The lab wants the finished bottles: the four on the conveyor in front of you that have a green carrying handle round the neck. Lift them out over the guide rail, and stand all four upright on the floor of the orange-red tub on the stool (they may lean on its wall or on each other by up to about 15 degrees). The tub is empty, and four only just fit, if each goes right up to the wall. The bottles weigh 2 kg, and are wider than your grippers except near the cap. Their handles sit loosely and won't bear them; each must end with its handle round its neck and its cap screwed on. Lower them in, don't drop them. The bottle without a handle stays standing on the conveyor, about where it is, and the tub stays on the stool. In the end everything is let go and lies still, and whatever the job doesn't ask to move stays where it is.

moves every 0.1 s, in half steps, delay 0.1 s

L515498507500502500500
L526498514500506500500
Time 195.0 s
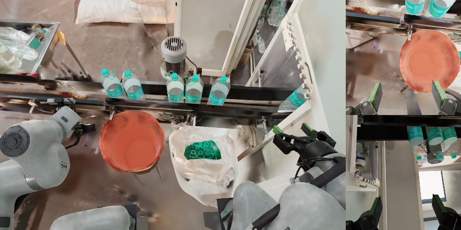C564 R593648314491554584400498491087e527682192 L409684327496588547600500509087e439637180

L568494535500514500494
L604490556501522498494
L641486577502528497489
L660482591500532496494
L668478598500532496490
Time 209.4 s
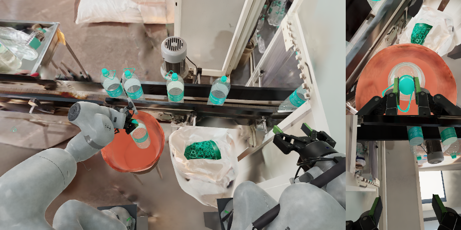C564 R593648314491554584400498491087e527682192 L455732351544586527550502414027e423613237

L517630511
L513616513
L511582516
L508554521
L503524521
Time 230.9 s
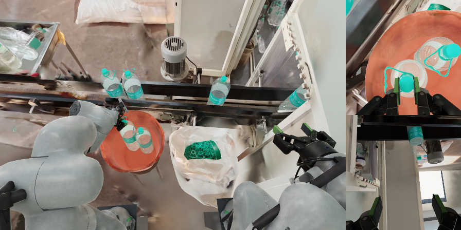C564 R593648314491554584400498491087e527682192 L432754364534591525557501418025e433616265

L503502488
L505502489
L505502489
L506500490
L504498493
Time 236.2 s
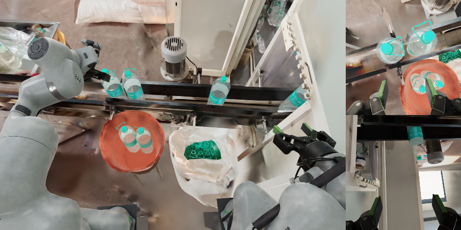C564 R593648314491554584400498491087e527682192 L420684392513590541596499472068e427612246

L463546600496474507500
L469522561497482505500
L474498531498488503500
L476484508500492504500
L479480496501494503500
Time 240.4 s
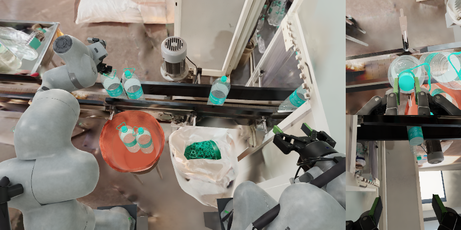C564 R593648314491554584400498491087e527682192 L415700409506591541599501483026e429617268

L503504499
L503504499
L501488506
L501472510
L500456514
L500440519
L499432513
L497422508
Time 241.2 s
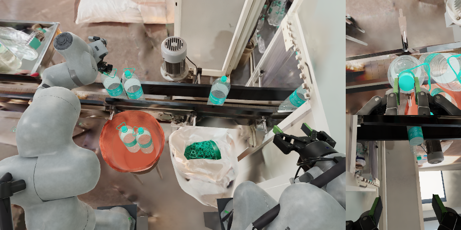C564 R593648314491554584400498491087e527682192 L416700411507592538598501482026e430618270

L496418500
L495416492507498500490
L495416492507496500490
L494416494507496500490
L494416494507496500490
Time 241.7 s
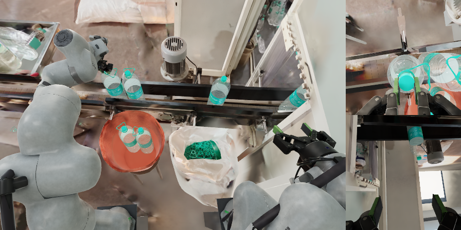C564 R593648314491554584400498491087e527682192 L417700411507593537598500482026e430618271

L494416494509496501490
L494416494509496501490
L494416494509496501490
L493416496509496501490
L492422495509498501490
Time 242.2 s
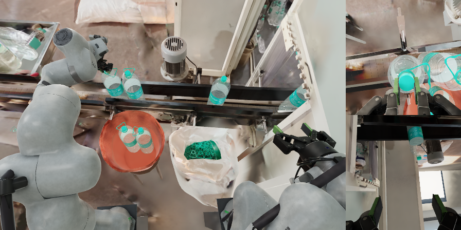C564 R593648314491554584400498491087e527682192 L417697411508593537598499482026e430618270

L490436496510498504490
L489462498508498503490
L494490499
L497512501
L500524500
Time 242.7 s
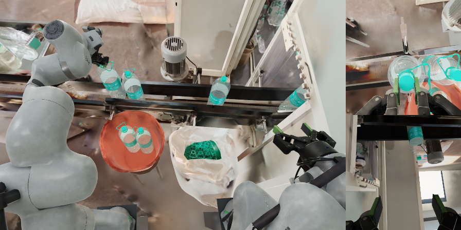C564 R593648314491554584400498491087e527682192 L416686410506591541599501483026e429616266

L502524501
L501516506
L501506510
L500496514
L500492514
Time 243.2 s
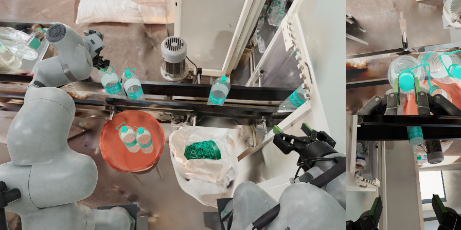C564 R593648314491554584400498491087e527682192 L416691409506592539599500484026e429616266

L503490511
L503494507
L503496502
L503498502
hold
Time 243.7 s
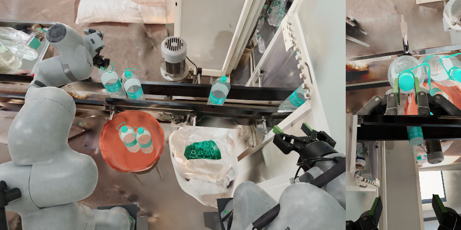C564 R593648314491554584400498491087e527682192 L416690410506591541599501484026e429616266

hold
hold
hold
hold
hold
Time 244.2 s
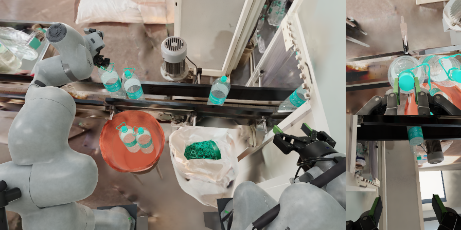C564 R593648314491554584400498491087e527682192 L416689411506591541599501483026e429616266

hold
hold
hold
hold
hold
hold
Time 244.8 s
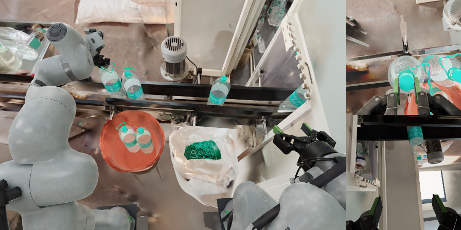C564 R593648314491554584400498491087e527682192 L416689410506591541599501483026e429616267

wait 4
L501490498
L500482500497502501490
L500454500
L499430502496500500490
L497400505494500501490
L496378507
L492366509493498503490
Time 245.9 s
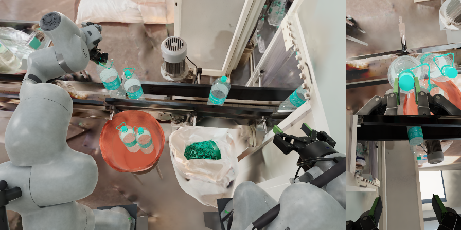C564 R593648314491554584400498491087e527682192 L417677410508592538598499482026e429616267

L491364511493498503490
L487386506492496505490
L485410502494496506490
L482446484494504506490
L481470467497514505490
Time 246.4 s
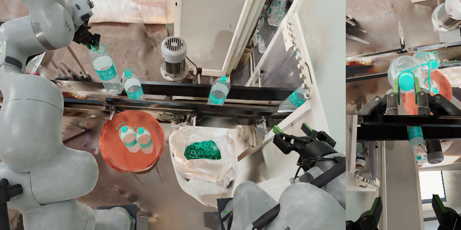C564 R593648314491554584400498491087e527682192 L417654407508593535598499481026e429616267

L478492434497526505490
L478502399498536503490
L486508357499544502490
L495514324499550497490
L519522304500554496490
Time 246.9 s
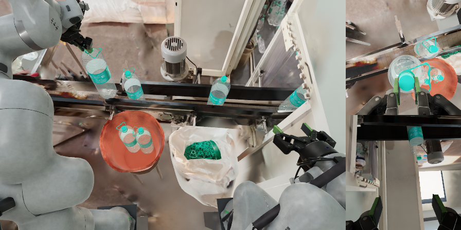C564 R593648314491554584400498491087e527682192 L412651394511594532592503461026e428614257

L542528297499556494490
L575538306500558493490
L597542320501558494490
L616546334501558494490
L625548342503556495490
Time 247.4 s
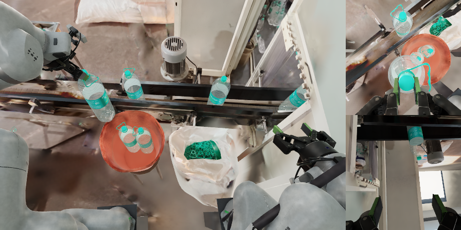C564 R593648314491554584400498491087e527682192 L419654362521595524573501432026e426613231

L628546349503556495490
L625546349503556495490
L615554358503556495490
L606562368501554494490
L591580392503544492490
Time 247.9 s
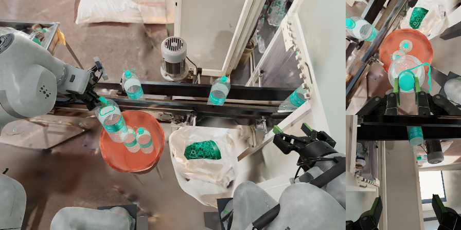C564 R593648314491554584400498491087e527682192 L438662337528595515546500411026e423617210

L579596412503532492490
L563618441504520493490
L552632462506510494490
L542644482506504494490
L535648489506502494490
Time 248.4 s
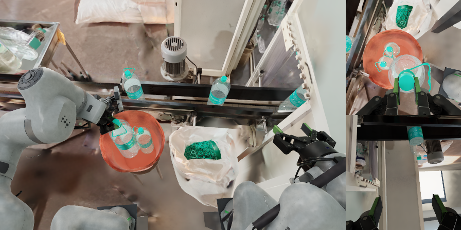C564 R593648314491554584400498491087e527682192 L446682327530595510534499406026e421622201

L533646492503502495490
L533644492503502495490
L536642495501502494490
L538644496501502494490
L539642498500502493490
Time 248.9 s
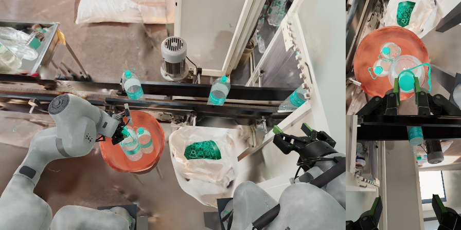C564 R593648314491554584400498491087e527682192 L449708328530595512534501406026e420621204

L539640498499502494490
L539638498
L537636497
L539636494
L539638491
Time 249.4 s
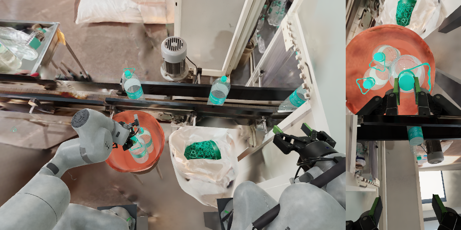C564 R593648314491554584400498491087e527682192 L454732330531594513533502406026e421616218

L535628489
L531618489
L521590489
L511566486
L507540485
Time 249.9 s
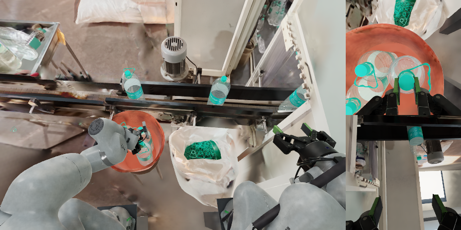C564 R593648314491554584400498491087e527682192 L459751331532594512533501406026e424612238

L503520483
L503510481
L503506481
L504506479
L502506478
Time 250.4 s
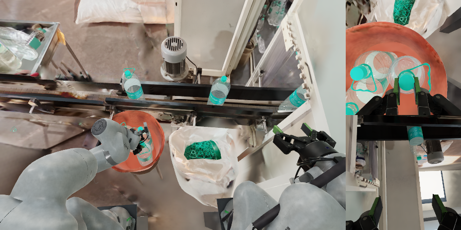C564 R593648314491554584400498491087e527682192 L459753331531594511533500406026e426612242

L502506478
L501506479
L501504479
L502502482
L502500485
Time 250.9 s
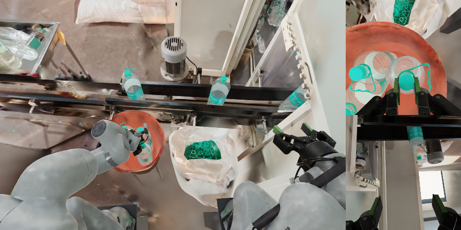C564 R593648314491554584400498491087e527682192 L459754330531594512533501406026e426612242

L502498489
L504494493
L506492494
L506492494
L505492496
